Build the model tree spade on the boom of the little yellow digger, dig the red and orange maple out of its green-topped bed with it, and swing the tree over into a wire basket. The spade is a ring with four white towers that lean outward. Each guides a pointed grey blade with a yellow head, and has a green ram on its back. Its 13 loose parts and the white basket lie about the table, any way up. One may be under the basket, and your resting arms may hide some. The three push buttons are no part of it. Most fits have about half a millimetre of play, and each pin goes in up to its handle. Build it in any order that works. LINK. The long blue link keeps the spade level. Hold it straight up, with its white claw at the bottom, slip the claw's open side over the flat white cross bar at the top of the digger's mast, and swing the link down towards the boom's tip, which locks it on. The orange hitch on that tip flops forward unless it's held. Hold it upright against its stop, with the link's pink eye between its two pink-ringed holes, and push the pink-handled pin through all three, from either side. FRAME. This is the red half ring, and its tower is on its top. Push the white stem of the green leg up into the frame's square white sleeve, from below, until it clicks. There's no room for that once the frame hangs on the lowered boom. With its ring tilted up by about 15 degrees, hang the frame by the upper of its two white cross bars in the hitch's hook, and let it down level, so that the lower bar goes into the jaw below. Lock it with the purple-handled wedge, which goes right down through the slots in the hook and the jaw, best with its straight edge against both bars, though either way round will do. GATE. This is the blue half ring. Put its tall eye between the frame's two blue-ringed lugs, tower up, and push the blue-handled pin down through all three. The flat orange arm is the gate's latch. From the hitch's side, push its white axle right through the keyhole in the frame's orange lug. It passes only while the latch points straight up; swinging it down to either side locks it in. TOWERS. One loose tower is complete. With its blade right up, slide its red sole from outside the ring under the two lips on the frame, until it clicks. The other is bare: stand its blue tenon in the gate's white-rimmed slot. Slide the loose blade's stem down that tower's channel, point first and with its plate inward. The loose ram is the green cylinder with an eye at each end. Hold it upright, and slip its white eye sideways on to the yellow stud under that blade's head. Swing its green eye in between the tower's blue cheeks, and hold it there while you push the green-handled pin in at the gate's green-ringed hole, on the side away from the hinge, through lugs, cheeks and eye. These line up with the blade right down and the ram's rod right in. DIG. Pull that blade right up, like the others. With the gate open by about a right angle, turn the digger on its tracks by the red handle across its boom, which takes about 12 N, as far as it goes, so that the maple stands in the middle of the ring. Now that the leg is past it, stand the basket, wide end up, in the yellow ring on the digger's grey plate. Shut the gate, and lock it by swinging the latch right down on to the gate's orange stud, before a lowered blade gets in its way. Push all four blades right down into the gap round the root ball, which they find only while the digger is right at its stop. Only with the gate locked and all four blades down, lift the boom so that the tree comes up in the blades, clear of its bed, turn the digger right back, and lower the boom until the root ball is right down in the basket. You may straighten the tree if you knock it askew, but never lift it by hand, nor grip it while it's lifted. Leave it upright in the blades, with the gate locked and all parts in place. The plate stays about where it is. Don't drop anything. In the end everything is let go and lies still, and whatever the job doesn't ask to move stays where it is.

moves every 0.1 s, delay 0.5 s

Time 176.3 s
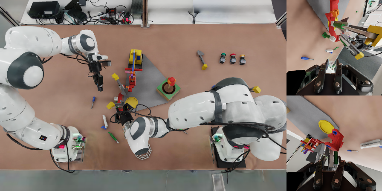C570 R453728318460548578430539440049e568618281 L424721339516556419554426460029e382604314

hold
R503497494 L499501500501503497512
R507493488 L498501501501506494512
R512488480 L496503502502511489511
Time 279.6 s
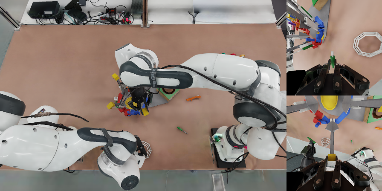C570 R494694297525578443590503544027e581609291 L463735268483582555544556430014e393596260

L519509516522490484490e543524516
L520506515521492484490e539523513
L520503513520493484490e534521509
L520501511518495484490e530520506
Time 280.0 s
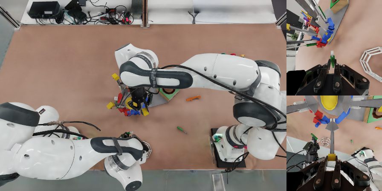C570 R494694297525578443590503544027e581609291 L466739275484570570564561453014e401600254

L520499509516496485490e526518503
L519498507515497486490e522517500
L517498505513498488490e519515499
L514499503511498491490e517514497
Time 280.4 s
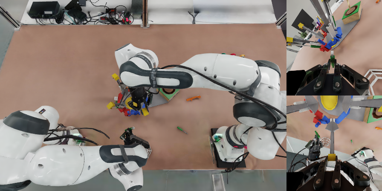C570 R494694297525578443590503544027e581609291 L470738281488559580577556470014e406604250

L511502500508499493490e515513497
L508505498506499496490e513512498
L505508497504500499490e513511499
L503509496e512511499
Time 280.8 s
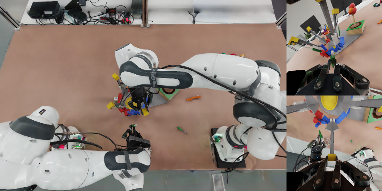C570 R494694297525578443590503544027e581609291 L475735285494547588588545482014e409607247

L502510495e512510500
L502510495e512510500
L502510495e512510500
L502510496e511510500
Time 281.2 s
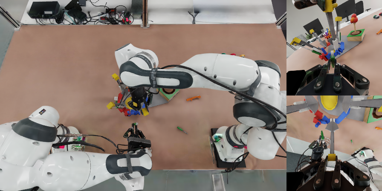C570 R494694297525578443590503544027e581609291 L478732287497541591592537486014e410608246

L501508497e510508502
L500505499e507505504
Le504501507
Le501498509
L498497500e499497510
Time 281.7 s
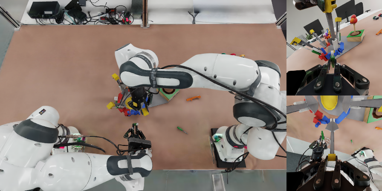C570 R494694297525578443590503544027e581609291 L479733286497540592591538486014e411609245

L498497500e499496511
L497498500e499496511
L497498500e499496511
L497498500e499496510
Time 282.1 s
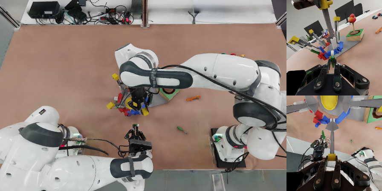C570 R494694297525578443590503544027e581609291 L479735286497538592591539486014e413611243

L496498501e499496510
L496499501e500497510
L495500501e500498509
L495501500e501498509
L496502500e501499508
L498502499e502500507
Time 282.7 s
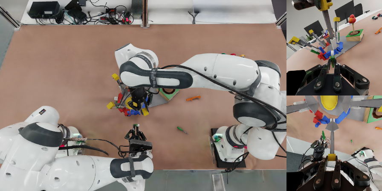C570 R494694297525578443590503544027e581609291 L480735286497539592591539486014e412611243

Le502500507
Le502500507
L501501499e502500507
L501501499e502500507
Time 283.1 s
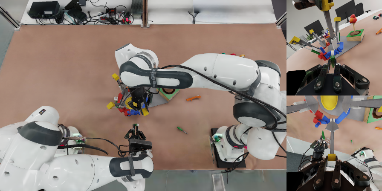C570 R494694297525578443590503544027e581609291 L479734286496539592591538487014e412610244

L501501499e502500507
R500502500 L501501499
R499503500
R499505500
R499506500
R499506501
R498506501
R498505501
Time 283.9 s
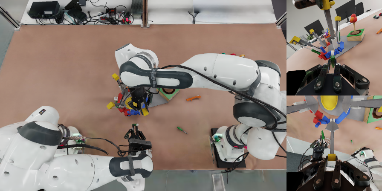C570 R494694297525578443590503544027e581609291 L478735286496539592591539487014e412610244

R498504501
R498504501
R498503501
R498503501
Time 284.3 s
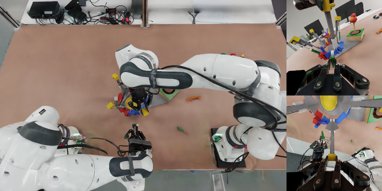C570 R494695297525578443590503543027e581609291 L479735286496540592591539487014e412610244

R498503501
R498503501
R498503501
R498502501
R498501501
R498500501
R498499501
R498499501
R498499501
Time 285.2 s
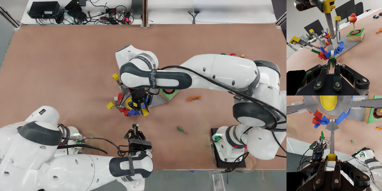C570 R494696297525578443590503543027e581609291 L479735286496540592591539487014e412610244

hold
hold
hold
hold
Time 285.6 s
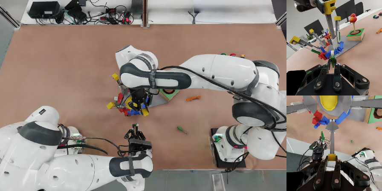C570 R494697297525578443590503544027e581609291 L479735286496540592591539487014e412610244

hold
hold
hold
R501501500
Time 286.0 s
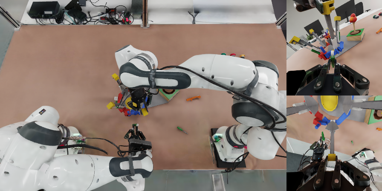C570 R494697298525578443590503544027e580610291 L479735286496540592591539487014e412610244

R500503501500500499490
R499505502
R498507502
R498509503
R498510504
R498509504
R498509505
R498510506
R498511506
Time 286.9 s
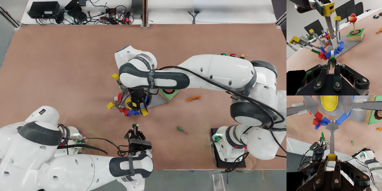C570 R493698298525578443590503544027e580610292 L479735286496540592591539487014e412610244

R498513507
R497514507
R497515507
R497516507
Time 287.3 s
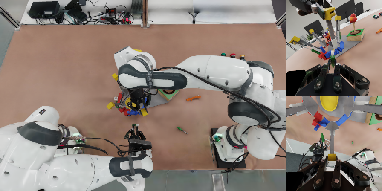C570 R493700298526578442590502544027e578612292 L479735286496540592591539487014e412610244

R497517507
R497517507
R497516507
R497515507
